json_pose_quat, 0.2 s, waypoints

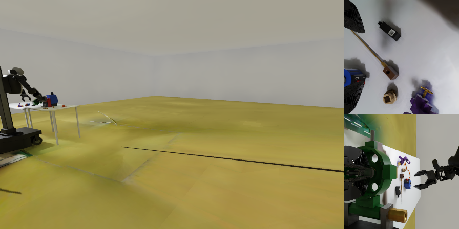R 316 -12 122, 5 97 -26, 100 -5 0, 14. L 413 516 83, 23 4 -97, -69 71 -14, 91. Camera -1644 -3842 562, 90 38 -21, 39 -92 0
{"right": {"position": [0.316, -0.012, 0.122], "rotation": [0.420, -0.576, -0.544, -0.442], "gripper": 0.014}, "left": {"position": [0.413, 0.516, 0.083], "rotation": [0.117, -0.379, 0.917, -0.026], "gripper": 0.091}}

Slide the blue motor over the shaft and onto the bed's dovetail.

{"right": {"rotation": [0.420, -0.575, -0.545, -0.442], "gripper": 0.000}, "left": {"position": [0.419, 0.568, 0.071], "rotation": [0.179, -0.344, 0.921, 0.025], "gripper": 0.090}}
